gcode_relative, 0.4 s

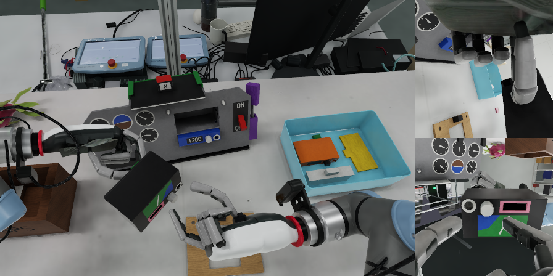R 399 -12 260, 64 77 -5, -77 64 1, 53, tips -5 68 239, -3 143 228, -24 81 150, -42 83 144, -64 89 139. L 483 90 262, -62 -77 -17, 78 -63 0, 23, tips 6 94 229, 2 138 222, 19 91 151, 38 92 152, 53 88 141. Camera 216 -44 794, 53 -4 -85, -6 -100 1

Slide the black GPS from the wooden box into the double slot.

T1 G91 G1 X-0.2 Y-0.3 Z1.1 A0.1 B0.2 C0.1 S62.5
T2 G91 G1 X0.0 Y0.0 Z0.0 A0.0 B0.0 C0.0 S0.0
